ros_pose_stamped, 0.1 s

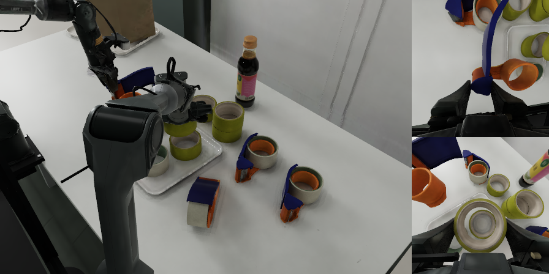R 359 13 125, 36 47 -81, 82 -57 3, 90. L 291 246 145, 11 -11 -99, -8 -99 10, 40. Camera -74 -582 749, 48 54 -69, 75 -66 0
right_pose: {position: {x: 0.3593, y: 0.0133, z: 0.1246}, orientation: {x: -0.840, y: -0.447, z: -0.280, w: 0.128}}
right_gripper: {position: 0.0900}
left_pose: {position: {x: 0.2912, y: 0.2460, z: 0.1446}, orientation: {x: 0.996, y: -0.039, z: 0.059, w: 0.053}}
left_gripper: {position: 0.0402}

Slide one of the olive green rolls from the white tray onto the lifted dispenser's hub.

right_pose: {position: {x: 0.3176, y: 0.0411, z: 0.1701}, orientation: {x: -0.720, y: -0.600, z: -0.297, w: 0.182}}
right_gripper: {position: 0.0486}
left_gripper: {position: 0.0000}
